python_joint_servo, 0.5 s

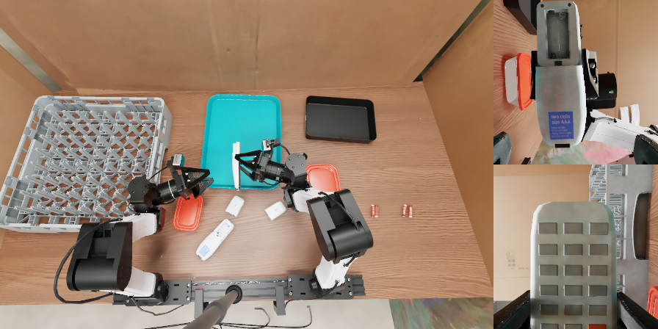R joints 16 110 41 65 -56 88, 374 -13 173, 34 94 -1, -2 -1 -100, 46. L joints -1 98 26 73 71 -89, 319 83 188, 31 -95 1, -2 0 100, 77. Camera 54 -33 945, 37 0 -93, -4 -100 -1
right.servo_j([0.271, 1.913, 0.713, 1.127, -0.972, 1.544])
right.gripper.move(0.046)
left.servo_j([-0.024, 1.706, 0.454, 1.268, 1.236, -1.553])
left.gripper.move(0.077)

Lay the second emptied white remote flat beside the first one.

right.servo_j([0.274, 1.908, 0.717, 1.123, -0.960, 1.547])
right.gripper.move(0.002)
left.servo_j([-0.039, 1.734, 0.452, 1.269, 1.191, -1.565])
left.gripper.move(0.078)
